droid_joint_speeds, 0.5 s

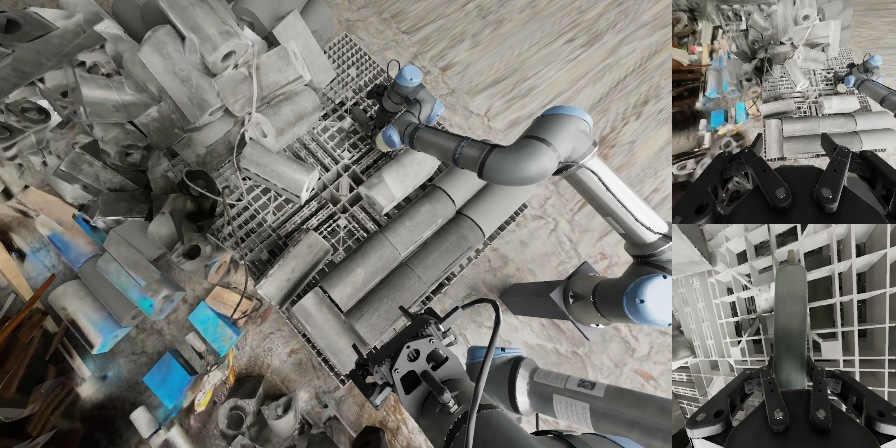R joints -82 -171 -43 -50 107 12, 872 -187 26, 6 30 -95, -7 -95 -31, 51. L joints -46 -53 -111 -84 70 40, 375 303 676, 50 0 -87, -1 -100 -1, 88. Camera 458 331 1204, 17 -14 -97, -61 -79 1

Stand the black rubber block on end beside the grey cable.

[0.00, 0.01, -0.01, 0.01, 0.00, 0.00, 0.12, 0.00, 0.00, 0.00, 0.00, 0.00, 0.00, 0.00]
